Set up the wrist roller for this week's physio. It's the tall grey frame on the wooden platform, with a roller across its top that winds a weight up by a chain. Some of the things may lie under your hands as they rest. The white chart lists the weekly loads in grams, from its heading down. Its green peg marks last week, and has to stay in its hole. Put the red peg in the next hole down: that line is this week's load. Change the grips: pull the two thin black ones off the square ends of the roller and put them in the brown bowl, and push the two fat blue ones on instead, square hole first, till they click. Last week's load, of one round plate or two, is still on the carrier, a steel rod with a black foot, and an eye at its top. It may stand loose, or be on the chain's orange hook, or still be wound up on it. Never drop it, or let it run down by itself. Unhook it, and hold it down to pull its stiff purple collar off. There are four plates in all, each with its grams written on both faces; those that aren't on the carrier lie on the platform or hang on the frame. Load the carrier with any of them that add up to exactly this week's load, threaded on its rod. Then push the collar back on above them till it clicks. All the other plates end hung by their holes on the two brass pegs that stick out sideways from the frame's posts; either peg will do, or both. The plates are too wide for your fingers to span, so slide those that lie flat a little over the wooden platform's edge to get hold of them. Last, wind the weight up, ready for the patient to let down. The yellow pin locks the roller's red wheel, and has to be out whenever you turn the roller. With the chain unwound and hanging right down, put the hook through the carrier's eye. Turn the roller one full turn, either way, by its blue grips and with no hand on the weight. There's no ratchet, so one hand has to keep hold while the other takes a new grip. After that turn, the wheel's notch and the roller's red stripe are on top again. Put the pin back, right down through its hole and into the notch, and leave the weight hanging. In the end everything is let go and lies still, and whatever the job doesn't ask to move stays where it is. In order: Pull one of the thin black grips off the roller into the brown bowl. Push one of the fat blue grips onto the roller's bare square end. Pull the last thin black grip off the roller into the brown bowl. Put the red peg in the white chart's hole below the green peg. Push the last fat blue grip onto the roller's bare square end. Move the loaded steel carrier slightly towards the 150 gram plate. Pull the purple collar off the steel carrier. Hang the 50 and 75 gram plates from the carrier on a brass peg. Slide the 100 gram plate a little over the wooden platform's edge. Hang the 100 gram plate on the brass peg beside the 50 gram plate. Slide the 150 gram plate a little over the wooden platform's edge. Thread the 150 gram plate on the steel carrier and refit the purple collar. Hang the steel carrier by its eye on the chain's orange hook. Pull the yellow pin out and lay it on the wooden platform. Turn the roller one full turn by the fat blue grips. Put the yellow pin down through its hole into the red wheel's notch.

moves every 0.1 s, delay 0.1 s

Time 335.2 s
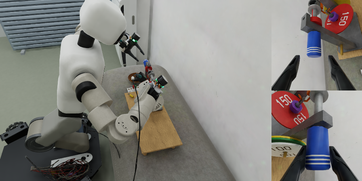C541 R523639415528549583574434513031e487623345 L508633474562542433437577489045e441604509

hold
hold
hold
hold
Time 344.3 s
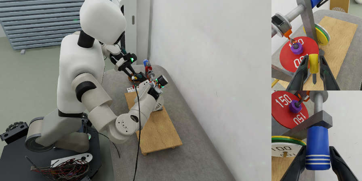C541 R523639415528549583574434513031e487623345 L503641439570538439431513429012e447629498

L531463496480485473490e501529474
L529460505478481471490e498530468
L524464516480477472490e495529464
L518472525482475476490e492525463
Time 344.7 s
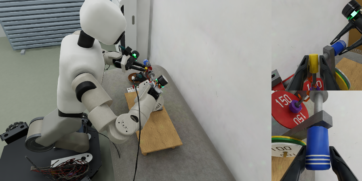C541 R523639415528549583574434513031e487623345 L515624441590486458460513409012e446640486

L511482530485475480490e491520464
L504491529490476485490e490515468
L500497523494481490490e492510475
L500500514496489495490e495505485
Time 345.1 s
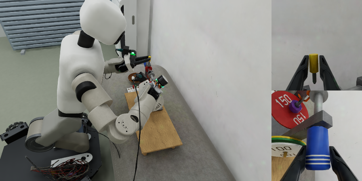C541 R523639415528549583574434513031e487623345 L518618452591459493494503400012e443647474

L500501506498495499490e498502494
hold
hold
hold
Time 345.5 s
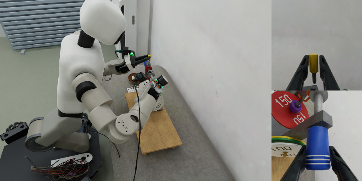C541 R523639415528549583574434513031e487623345 L518618454591458498498502400012e442648471

hold
L500503500500500499506
L500506500
L500507499
L500506499501501501500
L500506499
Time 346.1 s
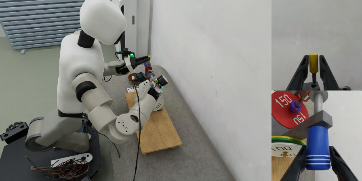C541 R523639415528549583574434513031e487623345 L518620454590457498498502400012e441648471

L500505499
L500505499
L500504499
L501505499
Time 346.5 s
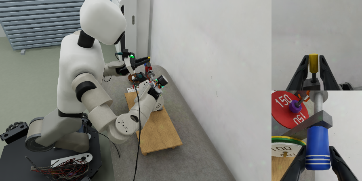C541 R523639415528549583574434513031e487623345 L518622454590457498499503400012e441648471

L501505499
L500504498501500500500
L500504498
L500504499
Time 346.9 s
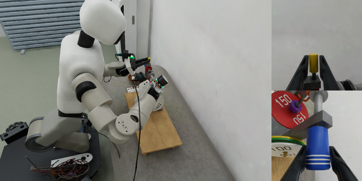C541 R523639415528549583574434513031e487623345 L518623454590457498499503400012e440648471

L500504499
L500504499
L500504499
L500504499
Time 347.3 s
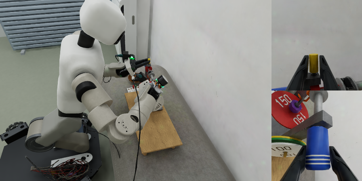C541 R523639415528549583574434513031e487623345 L518624454590457498499504400012e440648471

L500504499
L500503499
L500502498
hold
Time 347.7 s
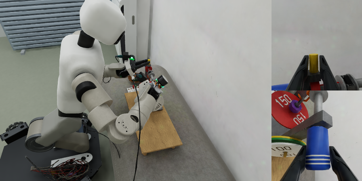C541 R523639415528549583574434513031e487623345 L518625454590457498499503400012e440648471

hold
hold
L500501499501501500517
L500500499501501500517
L500500501500500500510
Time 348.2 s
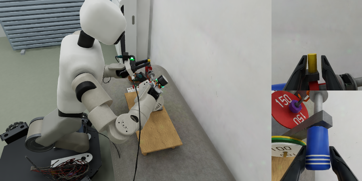C541 R523639415528549583574434513031e487623345 L518626453590457497498504400027e440648471

hold
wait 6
L493500500e493500502
L475501501e477500506
L463501500e465499508
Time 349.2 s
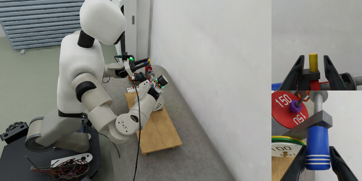C541 R523639415528549583574434513031e487623345 L513625454590457497499503400028e436648472

L469501499e470497506
L486501499e486498502
L497501499
hold
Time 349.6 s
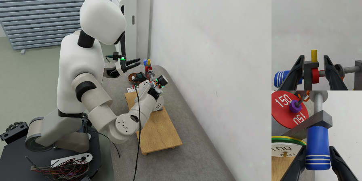C541 R523639415528549583574434513031e487623345 L506626454590457497498504400028e428648473

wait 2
R500500500500500500515
R500500500500500500515
R500500500500500500512
R499503500
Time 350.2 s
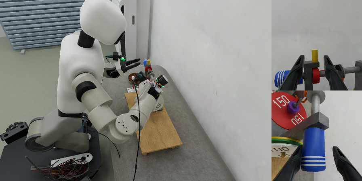C541 R524638415529548583574434513045e487623345 L506626454590457497498504400028e428648473

R499503500
R499502500
R499502499
R499503499
R499503500
R499503500
R499503499
R499503499
R499503499
R499503500
R499503500
R499503500
R499503499
R499503499
R499502499
R499502500
R498498492e496497494
R494489475500501502500e486490480
